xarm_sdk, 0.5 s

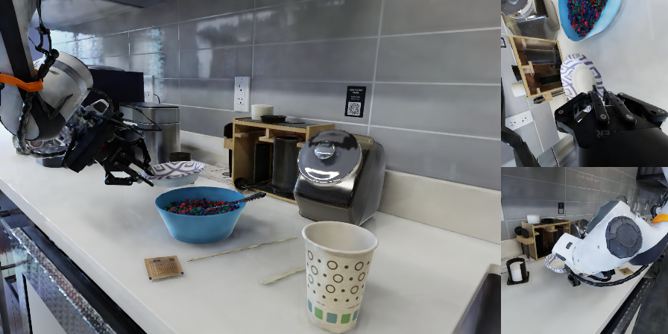R 567 128 62, 62 -45 -65, -51 39 -76, 14. Camera -12 -436 283, 86 45 -23, 47 -88 3
arm.set_servo_cartesian([567.3, 127.6, 61.7, -130.2, 0.5, -126.7])
arm.set_gripper_position(140)

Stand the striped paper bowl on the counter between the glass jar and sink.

arm.set_servo_cartesian([555.2, 127.7, 97.2, -130.2, -0.3, -126.4])
arm.set_gripper_position(143)
